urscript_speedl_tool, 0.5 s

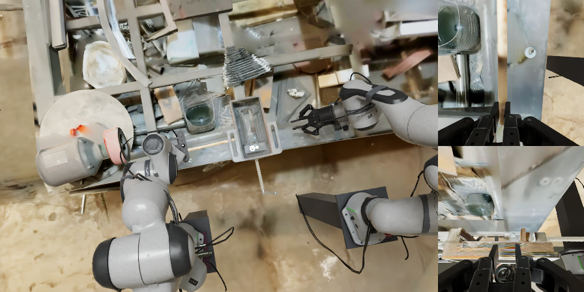R 331 1274 234, -79 59 -16, 20 0 -98, 27. L -212 1306 112, -1 100 0, 22 0 -98, 12. Camera 1361, 0 99 11, 100 0 0

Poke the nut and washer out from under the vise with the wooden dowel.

speedl(in_tool([0.000, 0.000, 0.000, 0.00, 0.00, 0.00]), a=5) # right
rq_move(180) # right
speedl(in_tool([0.026, -0.010, 0.004, 0.00, -0.02, 0.05]), a=5) # left
rq_move(254) # left
